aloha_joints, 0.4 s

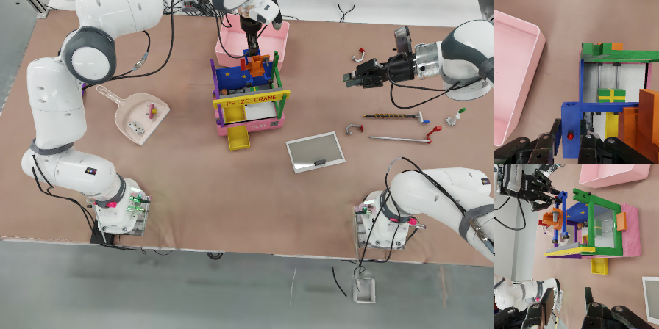R joints 6 -46 2 -158 63 111 -24, 318 -283 400, 6 83 -56, 14 -56 -82, 36. L joints -12 42 -51 -72 31 102 18, 522 27 287, -1 -3 -100, -97 -25 2, 20. Camera -207 10 1090, 32 1 -95, 5 -100 1
[-0.201, 0.731, -0.886, -1.248, 0.534, 1.774, 0.319, 0.24, 0.098, -0.811, 0.031, -2.761, 1.102, 1.943, -0.411, 0.43]

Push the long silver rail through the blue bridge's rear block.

[-0.188, 0.730, -0.878, -1.321, 0.559, 1.851, 0.331, 0.00, 0.097, -0.826, 0.036, -2.769, 1.103, 1.947, -0.405, 0.42]
